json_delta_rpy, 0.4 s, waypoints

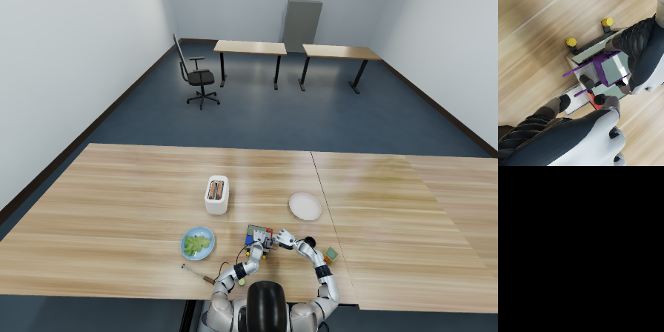R 329 -96 159, 18 28 -94, 51 79 33, 29, tips 7 77 134, 8 120 135, -5 80 89, -20 82 88, -33 86 82. L 342 -14 116, 6 -11 -99, 99 -14 8, 46, tips -7 70 135, -9 132 132, 7 81 87, 20 83 85, 34 87 79. Camera -50 65 1147, 68 1 -74, 6 -100 3

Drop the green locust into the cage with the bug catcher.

{"right": {"position": {"x": 5.9, "y": 21.8, "z": -11.0}, "rotation": {"roll": -0.9, "pitch": 0.2, "yaw": 1.0}, "grip": 0.35, "thumb": {"thumb_x": -0.3, "thumb_y": 0.8, "thumb_z": -0.3}, "index": {"index_x": 0.0, "index_y": -0.1, "index_z": 0.0}, "ring": {"ring_x": 0.0, "ring_y": 0.0, "ring_z": 0.1}}, "left": {"position": {"x": 1.3, "y": 12.5, "z": -1.1}, "rotation": {"roll": -0.3, "pitch": 0.3, "yaw": 0.2}, "grip": 0.32, "thumb": {"thumb_x": -0.1, "thumb_y": -0.3, "thumb_z": 0.1}, "index": {"index_x": -0.2, "index_y": 0.5, "index_z": 0.0}}}
